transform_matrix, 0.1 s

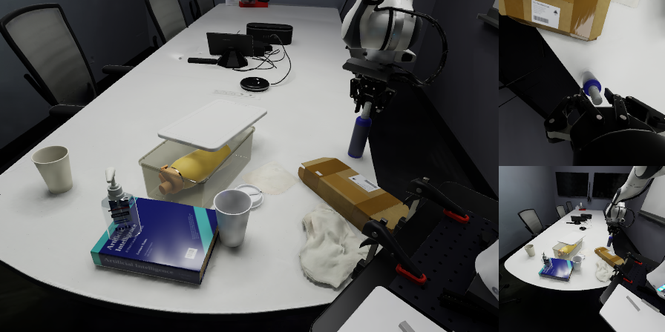R 501 -405 157, 0 0 -100, 100 1 0, 56. Camera 79 543 610, 57 -59 -57, -70 -72 5
matrix: -0.005 1.000 0.002 0.501 1.000 0.005 -0.003 -0.405 -0.003 0.002 -1.000 0.157; gripper: 0.056

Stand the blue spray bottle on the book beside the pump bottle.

matrix: -0.004 1.000 0.002 0.500 1.000 0.004 -0.002 -0.404 -0.002 0.002 -1.000 0.159
